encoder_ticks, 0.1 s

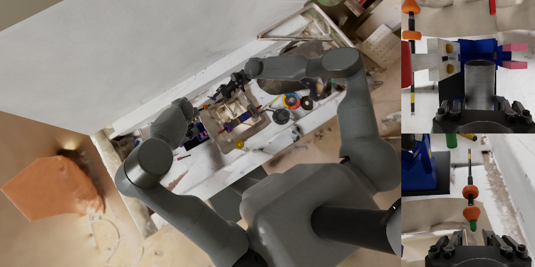R joints 23 53 -100 66 66 6 -40, 554 -92 61, 7 64 -77, 99 -10 0, 34. L joints 133 75 -61 -85 -62 28 45, 441 150 116, -17 3 -99, -98 7 17, 48. Camera 264 182 1069, 16 -9 -98, -52 -85 0
2309,2656,910,2797,2797,2114,1592,34,3558,2896,1355,1085,1345,2362,2556,48

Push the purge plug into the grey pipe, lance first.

2309,2656,910,2797,2797,2114,1592,34,3567,2897,1354,1089,1338,2368,2548,45
